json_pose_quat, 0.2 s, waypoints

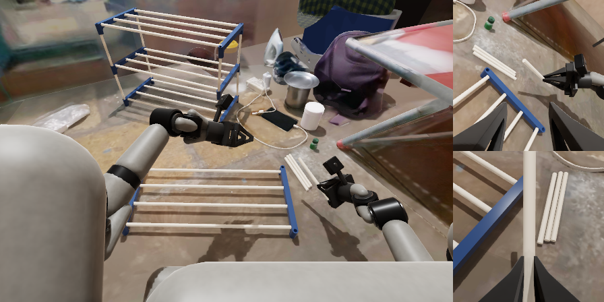R 503 -264 124, 67 33 -67, 52 -84 11, 9. L 560 -4 291, 23 -88 -42, -68 -45 58, 39. Base. Camera 65 60 747, 69 -1 -72, 0 -100 1
{"right": {"position": [0.503, -0.264, 0.124], "rotation": [0.062, -0.871, -0.272, -0.404], "gripper": 0.009}, "left": {"position": [0.560, -0.004, 0.291], "rotation": [0.454, 0.801, -0.259, 0.290], "gripper": 0.039}, "base": [0.000, 0.000, 0.000]}

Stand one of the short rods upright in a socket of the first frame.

{"right": {"position": [0.511, -0.223, 0.141], "rotation": [0.082, -0.822, -0.318, -0.466], "gripper": 0.000}, "left": {"position": [0.561, -0.007, 0.284], "rotation": [0.453, 0.803, -0.258, 0.287], "gripper": 0.040}}
